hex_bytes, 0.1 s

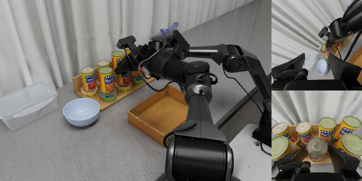R -51 511 911, -55 61 57, 71 -1 70, 66. L 17 348 679, -58 18 80, 60 76 26, 67. Camera 623, 0 57 82, 100 0 0

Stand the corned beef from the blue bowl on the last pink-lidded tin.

7FA8067BB800800800519800800800800800800511
